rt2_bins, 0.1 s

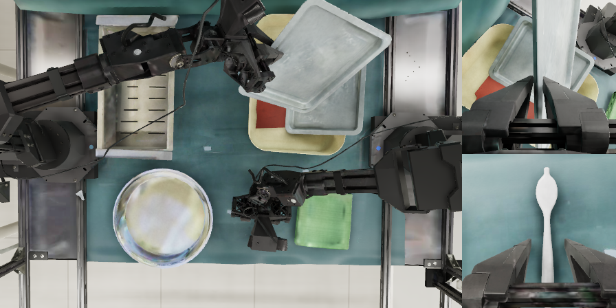R -204 -67 23, -61 6 -79, 8 100 1, 36. L 184 -78 285, 17 -82 -55, -86 -39 32, 6. Camera 3 -3 859, -2 1 -100, 2 -100 -1

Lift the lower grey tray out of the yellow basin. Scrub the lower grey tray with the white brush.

0 132 121 139 126 128 126 96 125 138 127 127 138 122 255
